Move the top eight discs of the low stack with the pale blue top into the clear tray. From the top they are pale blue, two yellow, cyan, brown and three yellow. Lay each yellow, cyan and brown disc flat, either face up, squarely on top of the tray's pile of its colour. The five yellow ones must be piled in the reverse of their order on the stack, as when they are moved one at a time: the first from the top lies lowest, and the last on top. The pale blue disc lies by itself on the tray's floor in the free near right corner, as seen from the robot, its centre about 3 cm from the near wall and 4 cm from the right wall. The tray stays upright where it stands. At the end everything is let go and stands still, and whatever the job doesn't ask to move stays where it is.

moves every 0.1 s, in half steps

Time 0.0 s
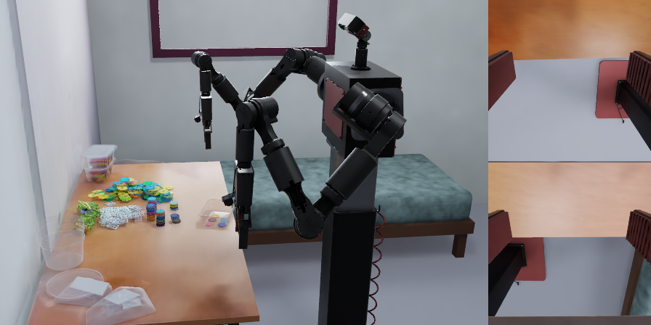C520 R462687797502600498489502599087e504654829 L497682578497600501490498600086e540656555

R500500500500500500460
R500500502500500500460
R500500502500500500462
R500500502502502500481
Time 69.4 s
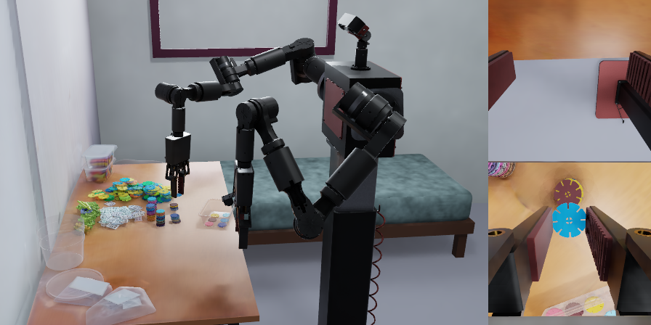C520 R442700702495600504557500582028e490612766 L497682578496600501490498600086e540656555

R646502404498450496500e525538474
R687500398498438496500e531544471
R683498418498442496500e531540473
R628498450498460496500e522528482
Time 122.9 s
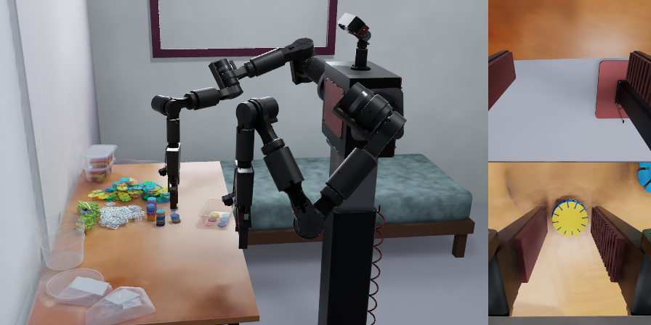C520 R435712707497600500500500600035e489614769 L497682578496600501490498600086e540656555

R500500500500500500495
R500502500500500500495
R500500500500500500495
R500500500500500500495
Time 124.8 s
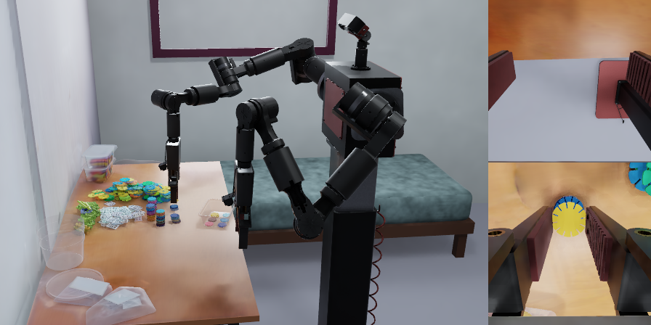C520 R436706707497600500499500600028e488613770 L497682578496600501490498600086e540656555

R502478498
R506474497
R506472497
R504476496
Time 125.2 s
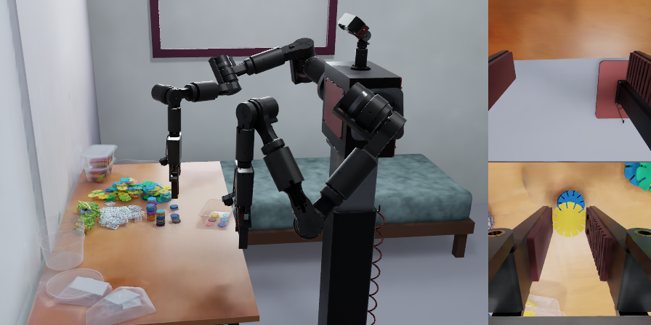C520 R437701707497600500499500600028e487611771 L497682578496600501490498600086e540656555

R502488500
hold
hold
hold
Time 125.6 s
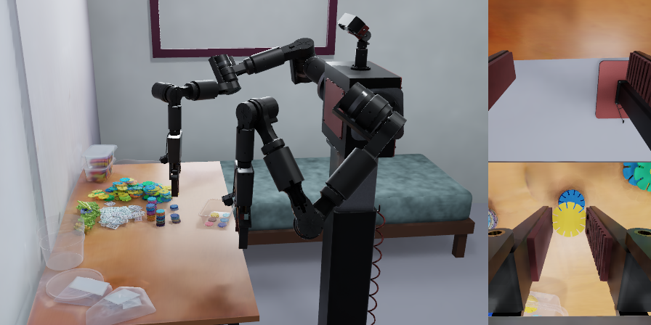C520 R437700706497600500499500600028e487611771 L497682578496600501490498600086e540656555

hold
R509500493e502502498
R532502479500504500500e505510494
R562502464500510498500e509520493
R589502453500510498500e511530489
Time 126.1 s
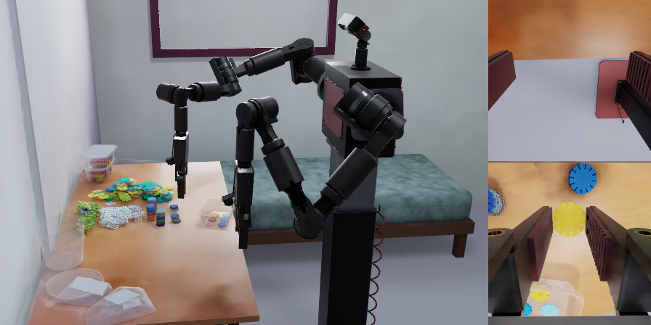C520 R446700702497600500506500600028e488614771 L497682578496600501490498600086e540656555

R603502450500510500500e513534491
R611500453500512500500e515534491
R602500464500510500500e515532491
R583498474500506500500e513526493
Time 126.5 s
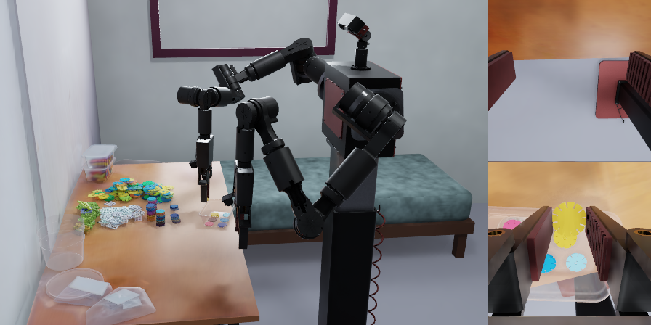C520 R467699693498600500516500599028e490620769 L497682578496600501490498600086e540656555

R552498485500504500500e508516497
R521500494e502508500
R504502498
hold
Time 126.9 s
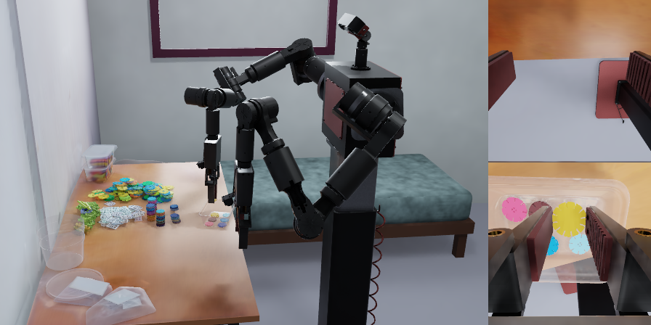C520 R472699692498600500517500599028e492622768 L497682578496600501490498600086e540656555

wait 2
R504510498
R508522497
R508526497
R508528497
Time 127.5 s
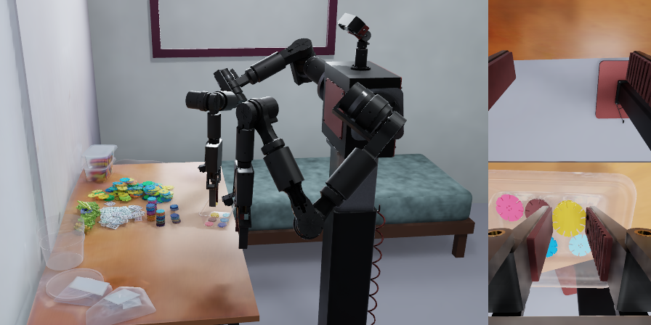C520 R473703691498600500517500599028e492623768 L497682578496600501490498600086e540656555

R506528497
R504526498
R502524498
R500524500
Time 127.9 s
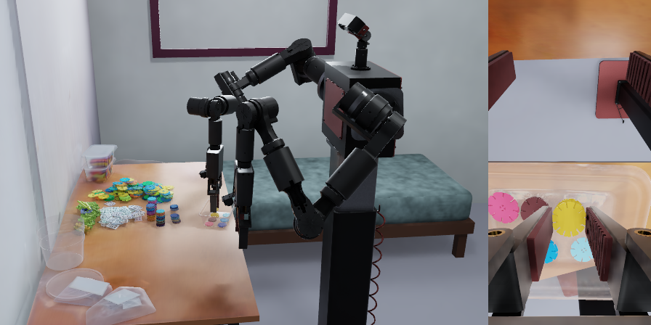C520 R473708691498600500517500599028e493625768 L497682578496600501490498600086e540656555

R500518500
R500514500
R502510500
R502508500
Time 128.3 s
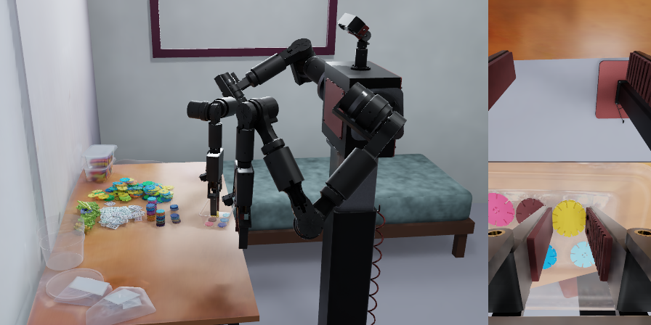C520 R473711691498600501517500599028e494627768 L497682578496600501490498600086e540656555

R500504500
R500504500
hold
hold
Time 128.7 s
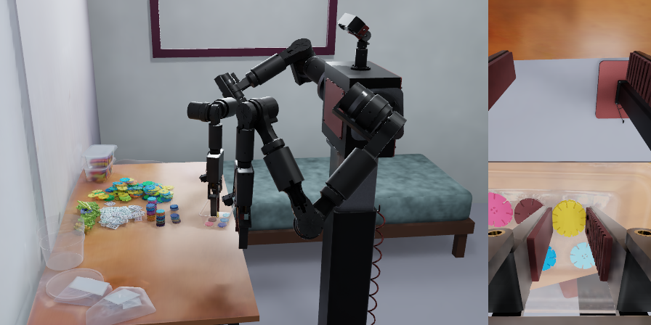C520 R474712691498600500517500599028e494627768 L497682578496600501490498600086e540656555

R500500498500500500514
R500500498500500500510
R500500500500500500507
hold
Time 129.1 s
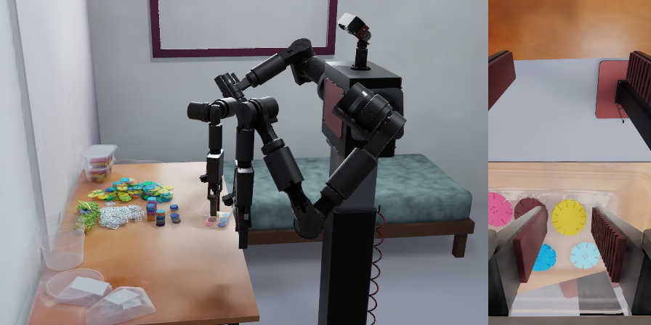C520 R474712691498600501517500598038e494627768 L497682578496600501490498600086e540656555

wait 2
R500490500
R500482500
R498476500
R496472500
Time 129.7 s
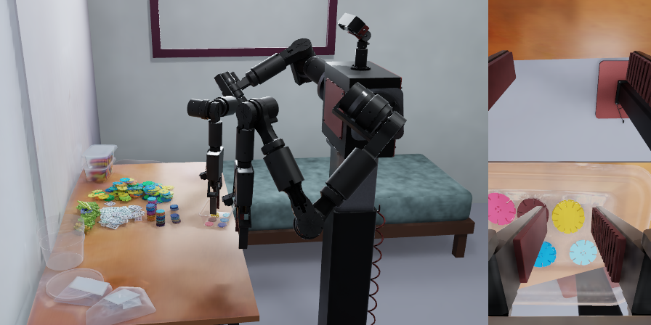C520 R473710691497600501517499599038e494626768 L497682578496600501490498600086e540656555

R498470500
R498470502
R496470502
R496474500
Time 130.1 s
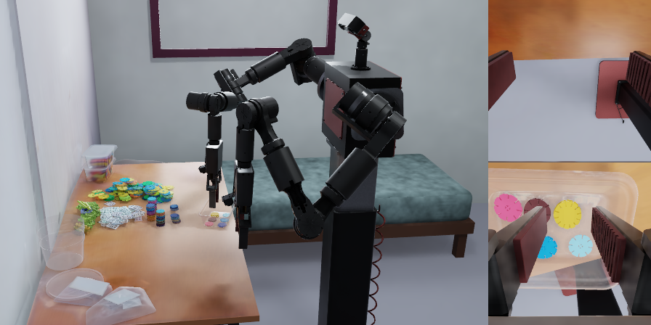C520 R473703691497600501517499599038e492623768 L497682578496600501490498600086e540656555

R496472500
R496472502
R494472503
R494470503
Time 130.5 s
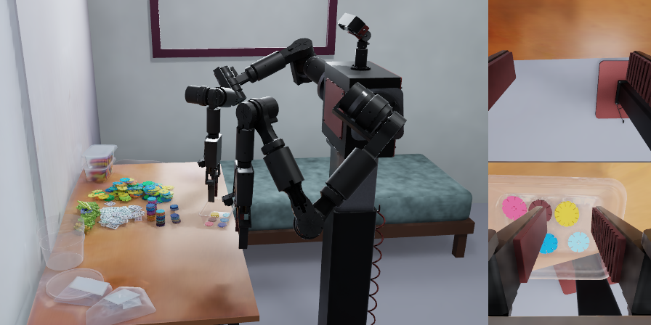C520 R472697692497600501517499599038e491620768 L497682578496600501490498600086e540656555

R494470501
R494472501
R494474501
R496484502
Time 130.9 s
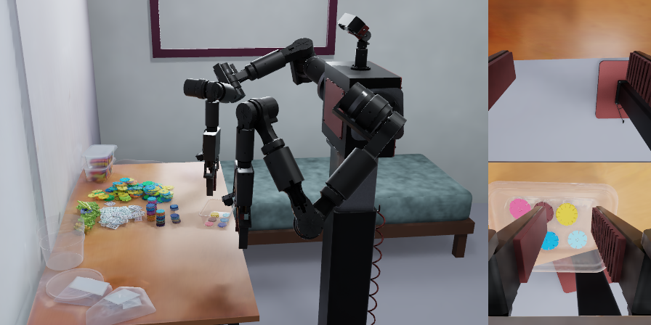C520 R471692692497600501517500599038e491618767 L497682578496600501490498600086e540656555

R500496500
hold
hold
hold
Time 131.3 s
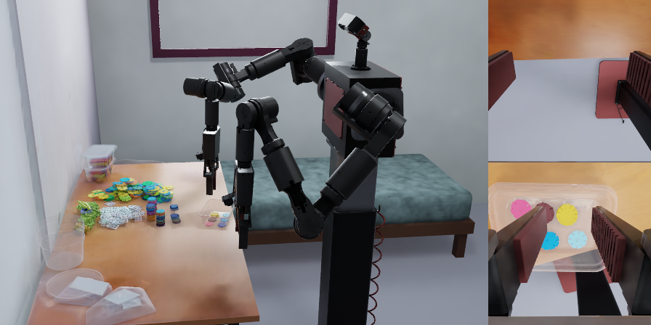C520 R470691692497600501517500599038e490617767 L497682578496600501490498600086e540656555

hold
hold
hold
hold
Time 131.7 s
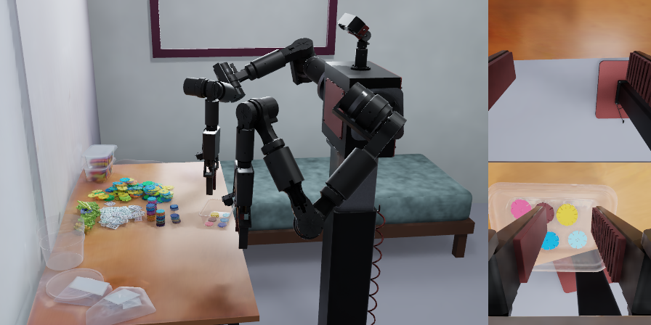C520 R470691692497600501517500599038e490617767 L497682578496600501490498600086e540656555

hold
hold
hold
hold
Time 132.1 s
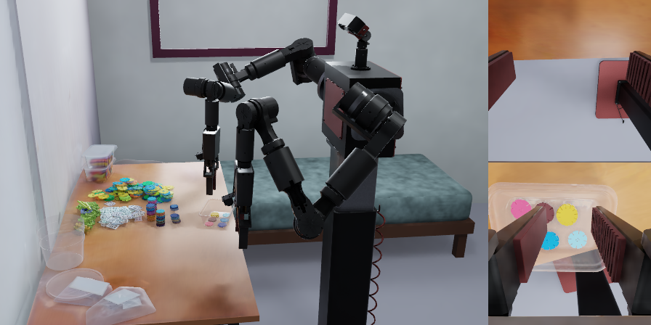C520 R470691692497600501517500599038e490617767 L497682578496600501490498600086e540656555

done
